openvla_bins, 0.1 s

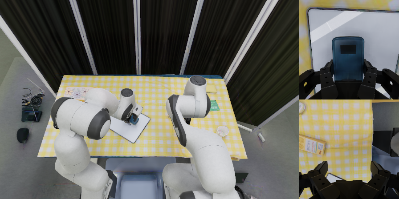R 200 100 1049, -1 55 83, -5 83 -55, 85. L -134 133 1307, -2 53 85, -48 74 -47, 52. Camera 1243, 2 -53 -85

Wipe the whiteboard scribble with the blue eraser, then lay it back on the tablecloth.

128 128 128 128 128 128 255 126 133 129 128 128 128 36
